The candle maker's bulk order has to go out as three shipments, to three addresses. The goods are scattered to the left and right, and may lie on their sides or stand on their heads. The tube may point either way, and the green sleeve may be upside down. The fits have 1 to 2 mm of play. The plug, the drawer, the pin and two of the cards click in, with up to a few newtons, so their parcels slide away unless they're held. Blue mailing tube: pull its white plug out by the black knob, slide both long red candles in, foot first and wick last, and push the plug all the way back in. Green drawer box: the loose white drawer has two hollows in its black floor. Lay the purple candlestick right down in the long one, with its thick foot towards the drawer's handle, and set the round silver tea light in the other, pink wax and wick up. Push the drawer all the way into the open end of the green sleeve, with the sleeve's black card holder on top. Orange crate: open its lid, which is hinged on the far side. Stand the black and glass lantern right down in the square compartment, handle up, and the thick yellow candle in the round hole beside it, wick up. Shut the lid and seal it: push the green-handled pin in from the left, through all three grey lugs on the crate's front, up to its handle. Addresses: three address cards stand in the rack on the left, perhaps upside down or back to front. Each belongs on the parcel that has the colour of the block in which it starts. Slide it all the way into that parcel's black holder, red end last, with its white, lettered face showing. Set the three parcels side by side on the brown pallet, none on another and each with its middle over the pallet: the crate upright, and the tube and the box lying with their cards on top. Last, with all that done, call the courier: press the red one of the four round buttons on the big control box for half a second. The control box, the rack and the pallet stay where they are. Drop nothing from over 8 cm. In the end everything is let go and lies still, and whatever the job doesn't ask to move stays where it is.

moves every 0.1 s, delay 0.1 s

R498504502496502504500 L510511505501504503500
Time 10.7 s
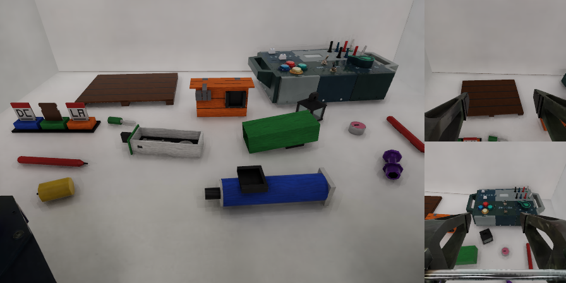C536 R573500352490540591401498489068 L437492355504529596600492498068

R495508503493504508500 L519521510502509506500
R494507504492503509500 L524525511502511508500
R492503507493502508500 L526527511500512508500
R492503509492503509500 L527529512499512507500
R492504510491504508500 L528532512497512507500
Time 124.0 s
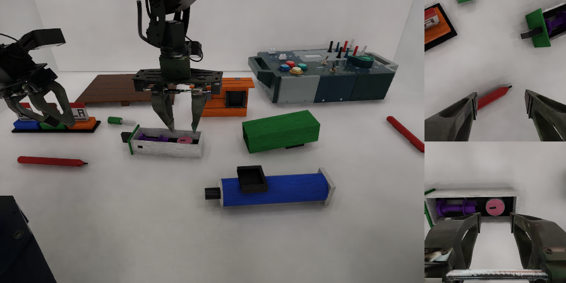C536 R484569351501600499401501513039 L430564347531595509586476455049

R496486501 L492491518506501524500
R497488501 L492491518508501524500
R496488501 L492491519511499522500
R497489501 L494492518513499521500
R497491500 L494492518516497517500
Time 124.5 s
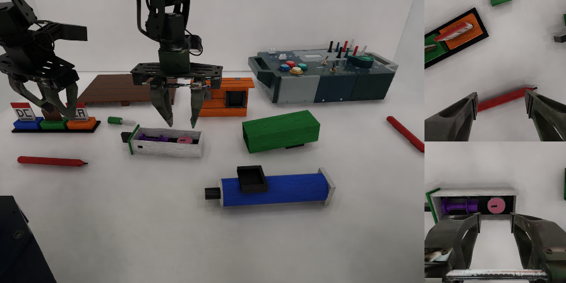C536 R484568352500600500401500513039 L427562352500599516591507458049

R499495500 L494492520519497514500
R499497500 L494492521521495508500
L496493522521495503500
L497494521519494496500
L498495520517494492500
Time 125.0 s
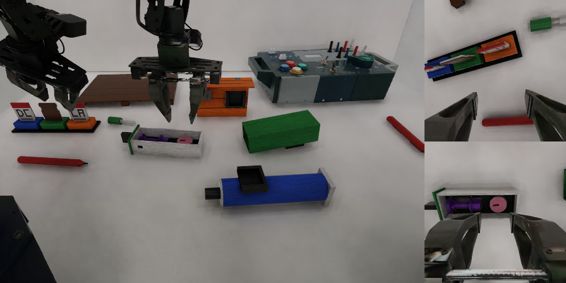C536 R484566352499600501401499513039 L423560359482590539593528477049

L498497513511496493500
L498500510507497492500
L499503509505496490500
L498504509504494488500
R502503498499499499500 L498504509503494488500
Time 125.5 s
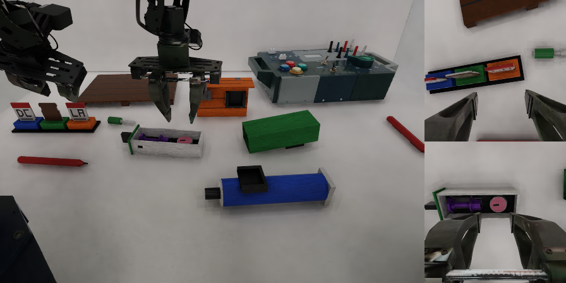C536 R483566352499600501401499513039 L422559364489585551598519489049

R502505498 L499504510501494488500
R504507498499500498500 L499504510500494488500
R504507498 L499503510499496490500
R503506498 L499500508499500495500
R503507499 L500499506499503499500
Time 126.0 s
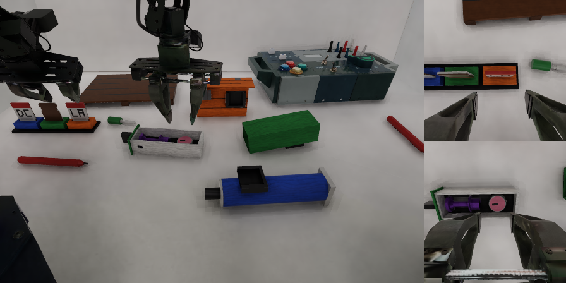C536 R484566351499600500401499514039 L422562366499586551600501501049

R502505499 L500498505500503500500
R502506499 L499499505
R502505500 L499498505
R502505499 L499498505
R502505499 L500499504
